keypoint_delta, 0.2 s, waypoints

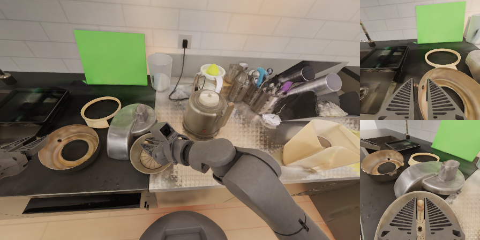R -103 476 271, -64 62 46, 58 0 82, 17. L -475 444 253, -16 52 84, 99 9 14, 32. Camera 563, 6 76 64, 100 -7 0

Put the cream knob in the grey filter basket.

R501515498503501504497501495 L500500500505501501496500500
